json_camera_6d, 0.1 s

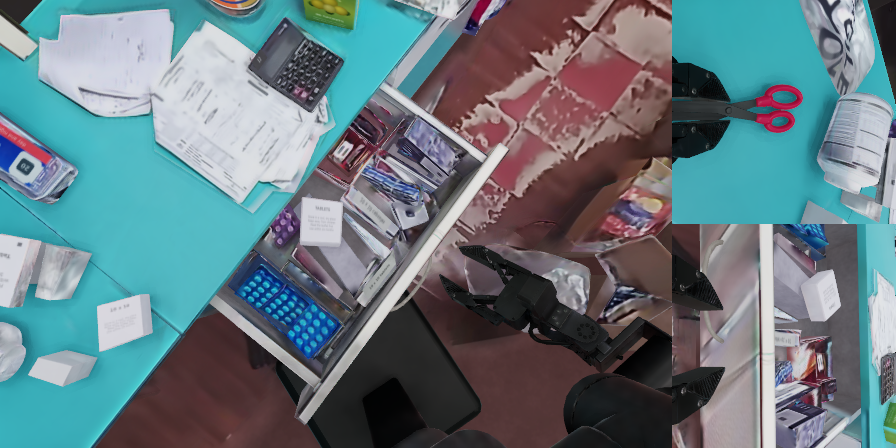R 223 78 815, -63 -39 67, 61 -79 11, 60. L -589 440 676, -15 -60 78, 98 -21 3, 19. Camera 753, 1 -13 -99
{"right": {"position": [0.223, 0.078, 0.815], "rotation": [-0.489, -0.473, -0.733, 0.605, -0.789, 0.105], "gripper": 0.060}, "left": {"position": [-0.589, 0.440, 0.676], "rotation": [-0.147, -0.770, -0.621, 0.978, -0.209, 0.028], "gripper": 0.019}}

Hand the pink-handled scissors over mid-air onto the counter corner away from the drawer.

{"right": {"position": [0.223, 0.078, 0.815], "rotation": [-0.489, -0.472, -0.733, 0.604, -0.790, 0.105], "gripper": 0.061}, "left": {"position": [-0.590, 0.441, 0.676], "rotation": [-0.147, -0.771, -0.620, 0.977, -0.211, 0.031], "gripper": 0.000}}
